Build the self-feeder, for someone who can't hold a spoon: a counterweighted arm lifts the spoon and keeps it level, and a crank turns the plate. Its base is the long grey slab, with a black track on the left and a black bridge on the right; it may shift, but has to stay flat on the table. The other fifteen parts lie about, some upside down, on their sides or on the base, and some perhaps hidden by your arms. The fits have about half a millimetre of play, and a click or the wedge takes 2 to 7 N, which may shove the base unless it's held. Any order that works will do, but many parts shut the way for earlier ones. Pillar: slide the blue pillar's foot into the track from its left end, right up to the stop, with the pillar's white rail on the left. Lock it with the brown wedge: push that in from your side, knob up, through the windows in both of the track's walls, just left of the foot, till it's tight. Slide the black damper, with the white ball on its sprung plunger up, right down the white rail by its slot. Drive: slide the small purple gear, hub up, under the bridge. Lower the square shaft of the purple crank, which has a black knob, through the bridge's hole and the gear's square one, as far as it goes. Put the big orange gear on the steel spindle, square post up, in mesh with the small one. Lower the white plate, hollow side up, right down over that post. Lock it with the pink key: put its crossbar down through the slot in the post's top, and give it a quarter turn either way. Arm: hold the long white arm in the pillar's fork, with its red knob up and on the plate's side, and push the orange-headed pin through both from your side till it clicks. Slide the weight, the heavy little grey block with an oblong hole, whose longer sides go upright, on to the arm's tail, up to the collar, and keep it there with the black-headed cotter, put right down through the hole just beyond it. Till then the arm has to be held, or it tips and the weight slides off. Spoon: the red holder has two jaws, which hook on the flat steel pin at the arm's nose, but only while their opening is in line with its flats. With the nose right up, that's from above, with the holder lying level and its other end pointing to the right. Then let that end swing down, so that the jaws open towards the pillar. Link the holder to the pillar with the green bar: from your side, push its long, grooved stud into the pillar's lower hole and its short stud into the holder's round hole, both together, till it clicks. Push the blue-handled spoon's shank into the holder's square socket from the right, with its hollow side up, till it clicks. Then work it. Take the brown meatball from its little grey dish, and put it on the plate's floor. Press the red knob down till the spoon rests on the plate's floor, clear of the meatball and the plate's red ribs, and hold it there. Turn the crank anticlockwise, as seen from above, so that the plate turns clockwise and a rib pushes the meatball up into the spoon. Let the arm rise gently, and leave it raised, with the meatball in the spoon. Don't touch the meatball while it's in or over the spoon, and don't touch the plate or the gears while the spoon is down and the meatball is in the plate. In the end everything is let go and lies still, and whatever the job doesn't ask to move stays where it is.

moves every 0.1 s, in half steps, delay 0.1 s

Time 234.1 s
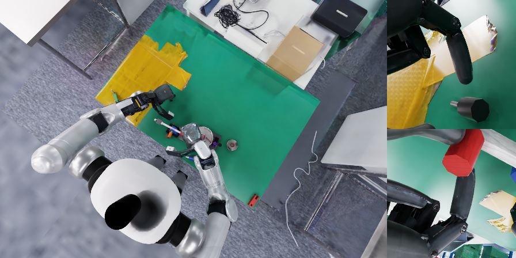C583 R486741275480595526472469591018e533711186 L463770331505599516404509472040e387712283

L508520504
L505514504
L505512504501500502488
L505514504501500502488
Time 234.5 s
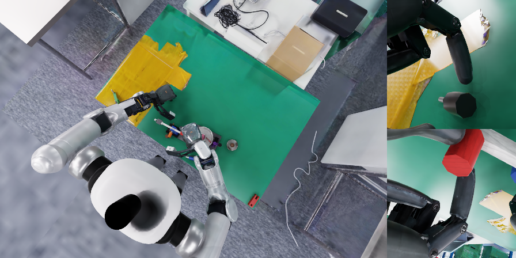C583 R486741275480595526472469591018e533711186 L464774332504599516404509472039e391711283

L507514502500500500495
L506510501
L501506502502500499489
L501506504502500499489
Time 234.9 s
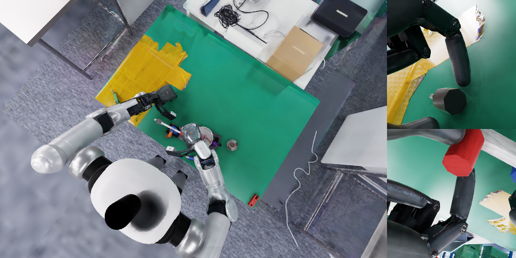C583 R486741275480595526472469591018e533711186 L464776332504599516404509472029e394711284

L500504503500500500485
L502500499500500500490
L502498499500500500495
L500500500500500500495
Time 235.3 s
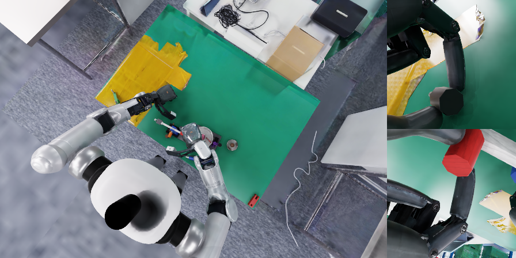C583 R486741275480595526472469591018e533711186 L465777333504598517404509472017e394711284

L500502500500500500495
L500488500500500500504
L502476499
L500470500
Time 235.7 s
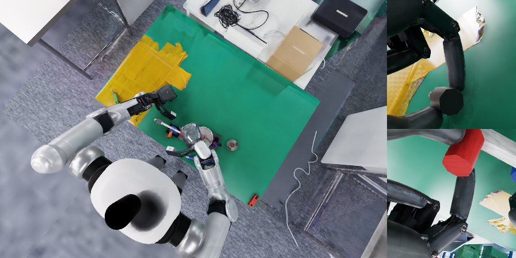C583 R486741275480595526472469591018e533711186 L465775332504599517404509472017e393711284

L498472501
L498482501
L498496501e492496509
hold
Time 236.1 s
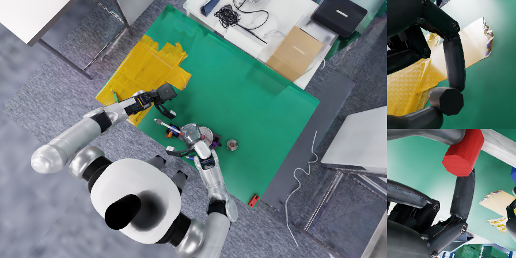C583 R486741275480595526472469591018e533711186 L465771332504599517404509472017e391711284

L498498504
hold
hold
hold
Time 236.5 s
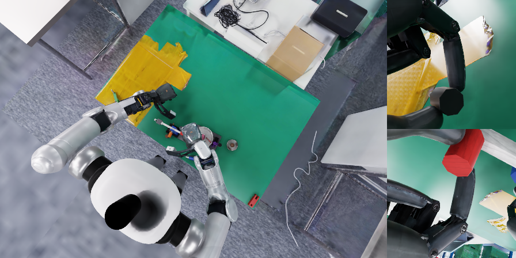C583 R486741275480595526472469591018e533711186 L465771332504599517404509472016e390711285

hold
L500498500498498497500e499500498
L502494493492494493500e495504496
L505486484483488488500e488506491
L506480478477484483500e483510488
L506472475470480478500e478512484
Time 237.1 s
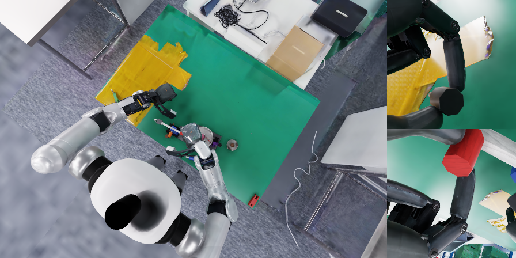C583 R486741275480595526472469591018e533711186 L466768331510599509407513466016e389711284

L505464471465478474500e474514482
L503454468461478469500e470514478
L500444467458480469500e467514477
L494436466458482469500e466514476
